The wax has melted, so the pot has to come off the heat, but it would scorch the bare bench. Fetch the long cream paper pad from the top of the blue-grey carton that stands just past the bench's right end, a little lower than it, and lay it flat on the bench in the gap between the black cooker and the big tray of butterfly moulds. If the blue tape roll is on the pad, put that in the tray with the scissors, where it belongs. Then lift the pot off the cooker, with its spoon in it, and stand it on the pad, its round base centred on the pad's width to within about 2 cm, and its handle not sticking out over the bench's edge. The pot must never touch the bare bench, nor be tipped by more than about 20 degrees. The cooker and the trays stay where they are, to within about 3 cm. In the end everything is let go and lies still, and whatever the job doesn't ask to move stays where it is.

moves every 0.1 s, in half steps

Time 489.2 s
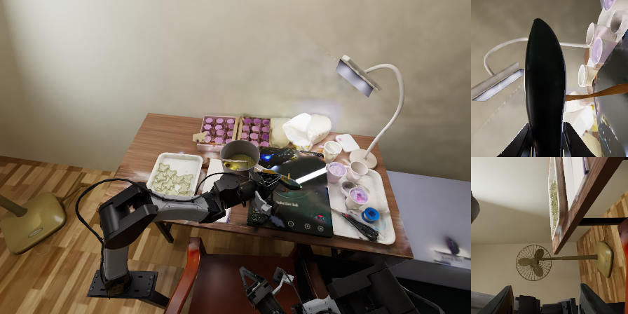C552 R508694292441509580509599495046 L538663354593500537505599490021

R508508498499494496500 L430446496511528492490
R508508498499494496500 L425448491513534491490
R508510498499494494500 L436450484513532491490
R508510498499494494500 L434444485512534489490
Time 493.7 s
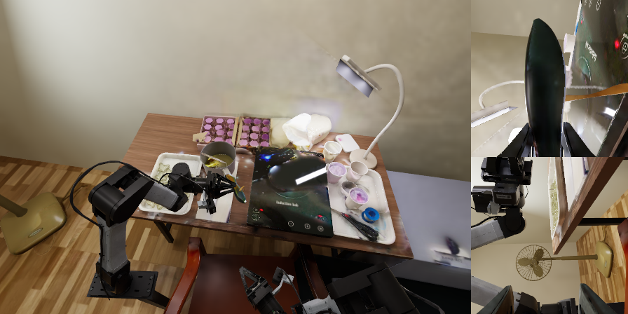C552 R508694292441509580509599495046 L503681356600498490501600490021

R508508498499494496500
R508510498499494496500 L502516500
R508510498499494494500 L504530499
R510510498499494494500 L504542499498500502490
R510510498499494494500 L505544497
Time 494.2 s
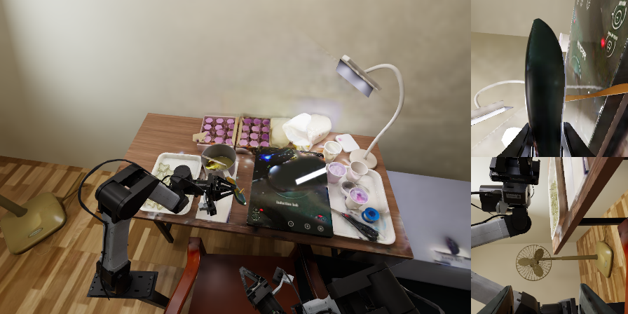C552 R508694292441509580509599495046 L503686356600498490501599489021

R508508498499494496500 L505540497501500504490
R508508498499494496500 L507538496
R508510498499494494500 L510538498
R508510498499494494500 L510540498502500502490
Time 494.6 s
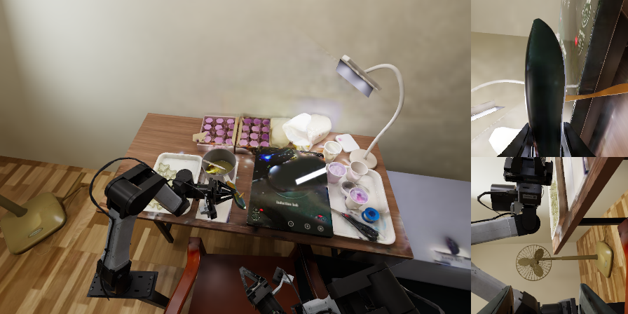C552 R508694292441509580509599495046 L503693356600500490499600491021

R508510498499494496500 L510524500
R508508498499494496500 L508516500
R508510498499494494500 L509512502495498503490
R508510498499494494500 L509512502493498504490
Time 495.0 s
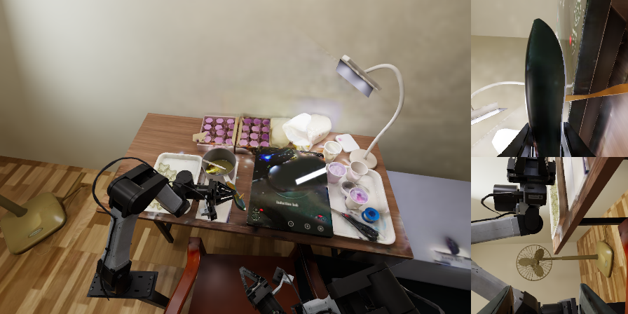C552 R508694292441509580509600495046 L503694356600500490500600494021

R508510498499494494500 L509512502492498502508
R508508498499494496500 L509512502492498502500
R508508498499494496500 L509512502493498504500
R508510498499494494500 L509512502491498504500
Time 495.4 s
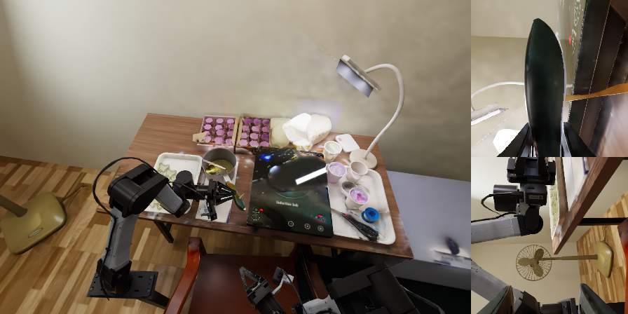C552 R508694292441509580509599495046 L503694356600500490500600494021

R508510498499494494500 L509510502493498504500
R508508498499494496500 L509510502490498502514
R508508498499494496500 L509510502490498502500
R508510498499494494500 L506518501483498506496
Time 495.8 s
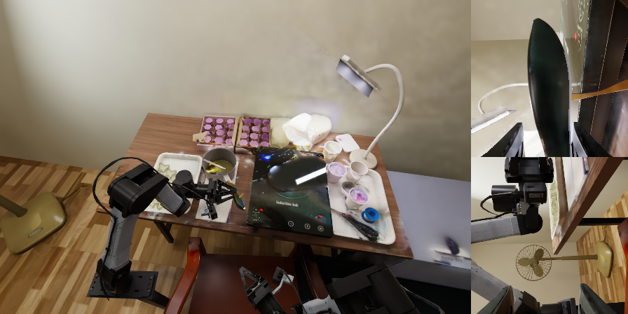C552 R508694292441509580509599495046 L503692357599498490502600501032

R508510498499494494500 L506524499477498509491
R508508498499494496500 L505524497477500509500
R508508498499494496500 L505522497477500507500
R508510498499494494500 L505520497477500507500
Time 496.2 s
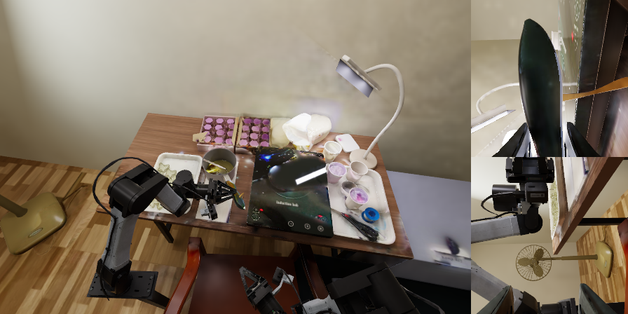C552 R508694292441509580509599495046 L503693357600499490501600501025

R508510498499494494500 L505520497477498507500
R508508498499494496500 L506502499480498504519
R508508498499494496500 L506484499484498501519
R508508498499494496500 L506486499482498502540
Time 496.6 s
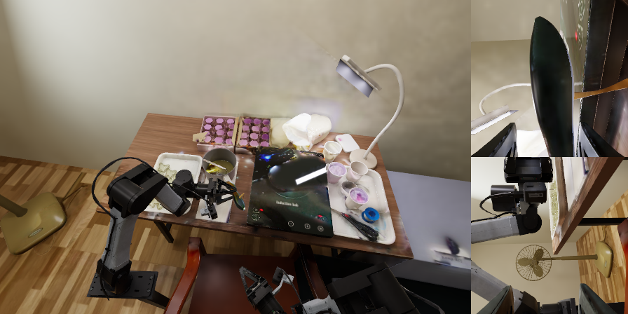C552 R508694292441509580509599495046 L503691357599497490503600503052

R508508498499494496500 L506492499480500504540
R508510498499494494500 L506508499476500505531
R508510498499494494500 L506514499477500507512
R508510498499494494500 L505516497475500507500
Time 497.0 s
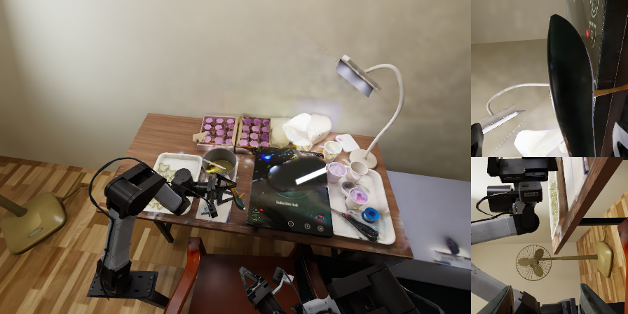C552 R508694292441509580509599495046 L503689357599496490504600506091

R508510498499494496500 L505516497475500507500
R508508498499494496500 L505516497475500507500
R508508498499494496500 L505516497475498507500
R508510498499494494500 L487514498474498513500
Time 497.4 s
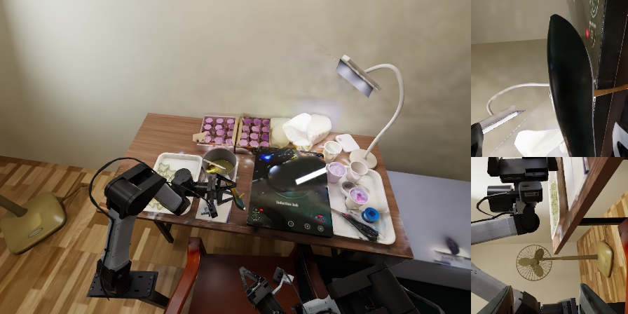C552 R508694292441509580509600495046 L503689357599497490504600505091

R510510498499494494500 L469512500471498520500
R508510498499494494500 L453506497474498522500
R508510498499494494500 L442508493476500523500
R508510498499494496500 L442498485476502521500
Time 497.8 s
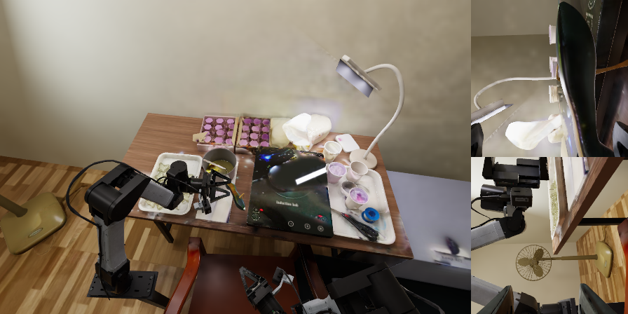C552 R508694292441509580509599495046 L497687359600506493494600500091

R508508498499494496500 L446482476479502518500
R508508498499494494500 L459454469482504512500
R508510498499494494500 L471438467483504507500
R508510498499494494500 L479432466481502506500
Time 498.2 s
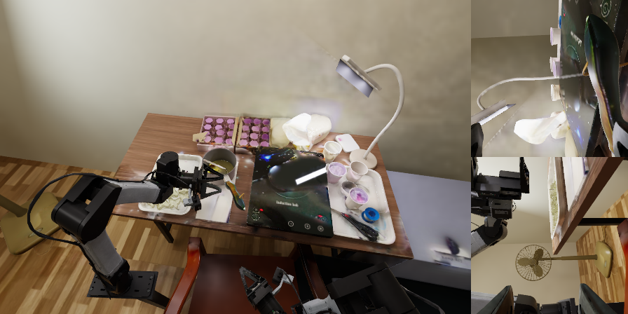C552 R508694292441509580509599496046 L490676357599511492489599502091

R508508498499494496500 L482426471478502504500
R508508498499494496500 L490452482478500504500
R508508498499494496500 L496482493478500504500
R508510498499494496500 L499514496475500505500
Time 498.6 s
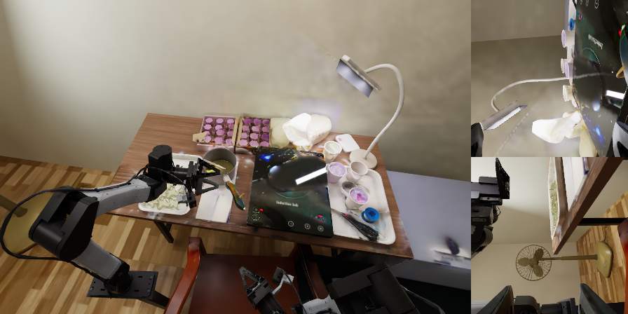C552 R508694292441509580509599495046 L489665354599510492490599505091

R508510498499494496500 L499522496471500508500
R508510498499494494500 L499522496471500506500
R508510498501494494500 L499522496471500506500
R510510498501494494500 L499520496473500506500
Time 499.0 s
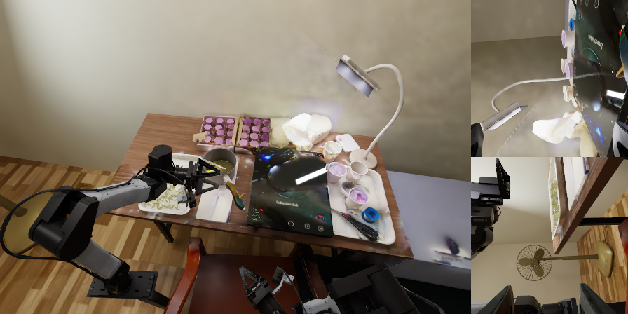C552 R508694292441509580509600495046 L489665354599510492490599505091

R510510498499494494500 L499522496471500508500
R510512498501494494500 L499522496471500508500
R508510498499494494500 L499522496471500506500
R510512498501494494500 L500520498473500506500
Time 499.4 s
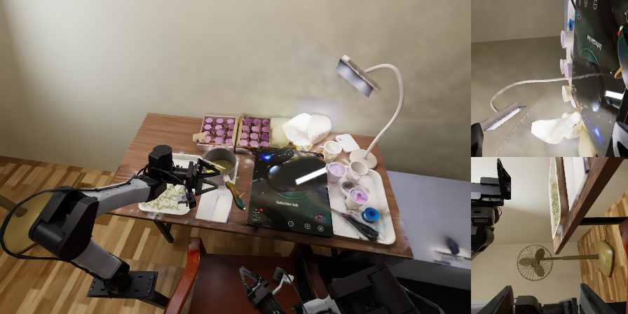C552 R508694292441509580508600495046 L488665354599511491490599505091

R510512498501494494500 L500520498471498506500
R510512498501494494500 L502522498471498506500
R510512498500494492500 L502522498471498506500
R510514498500494492500 L501524496469498508500
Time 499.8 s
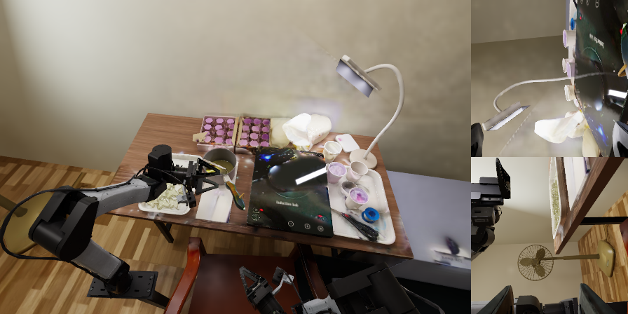C552 R508694292441509580508600495046 L489665354599510492491599507091

R510512498500494492500 L499526496467500509500
R510512498500494492500 L499526496469498508500
R510512498500494492500 L502522498471498508500
R510512498501494494500 L501522496471498508500
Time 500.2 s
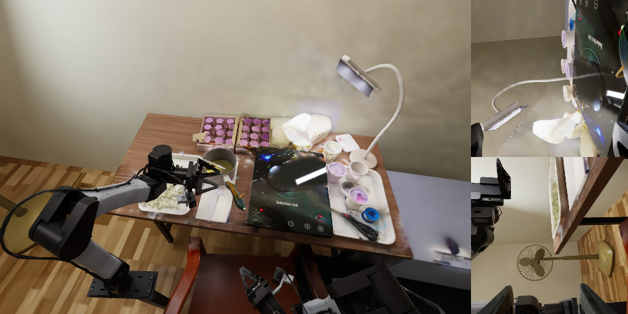C552 R508694292441509580508600495046 L488665354599510491490599505091

R510512498501494494500 L502522498471498506500
R506508499499494494500 L502522498471498506500
R504508497499494496500 L501522496469498508500
R504506497499494496500 L499526496467498509500
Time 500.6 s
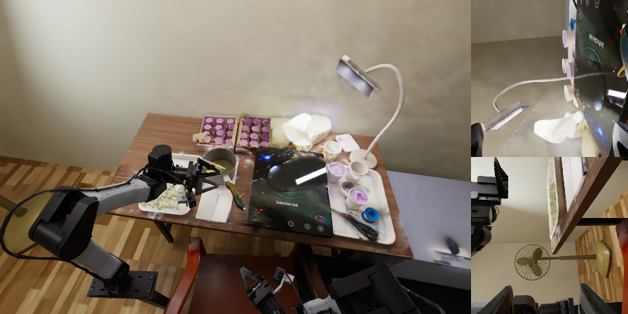C552 R508695292441509580510599496046 L488665354599510491490599506091

R505506497499494496500 L499524496469498508500
R506506499 L501522496471498508500
R506506499 L502522498471498506500
R506504499 L502522498471498506500
R506504499 L501524496469498508500
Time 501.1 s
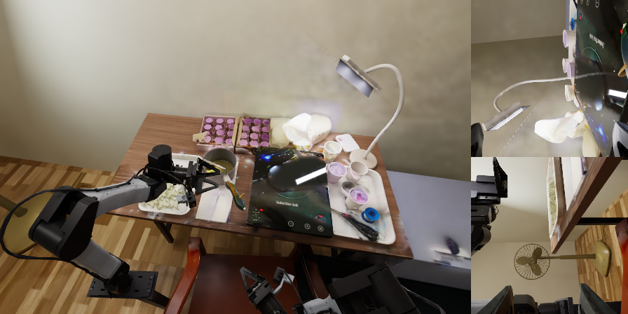C552 R508695292440510580510599496046 L489665354599510492491599506091

R506504499 L499526496467498509500
R504506499 L499524496469498508500
R504506499 L501524496469498508500
R504504497 L501524496469498508500
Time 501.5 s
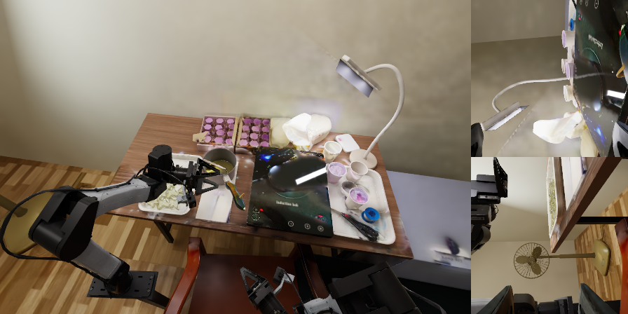C552 R508695291440510579510599496046 L488665354599510491490599506091

R504504499 L501522496471498508500
R504504499 L500522498471498508500
R504504499 L502522498471498506500
R504504499 L502522498471498506500
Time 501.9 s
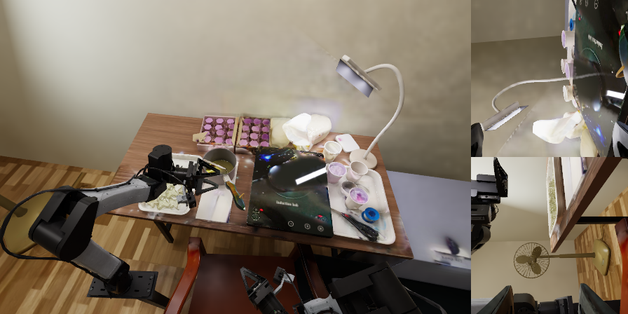C552 R508695291440510579510599496046 L488665354599510491490599506091

R504504499 L502522498471498508500
R504504499 L499526496467498509500
R504504499 L501524496469498508500
R502504500 L501522496471498508500
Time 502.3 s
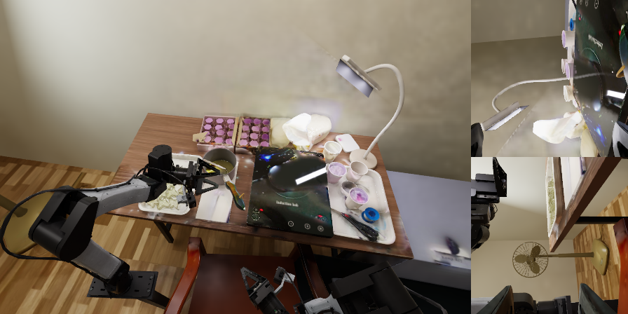C552 R509695291439510579511599496046 L488665354599510491490599506091

L502522498471498508500
L502522498471498508500
L500522498471498506500
L502522498471498506500
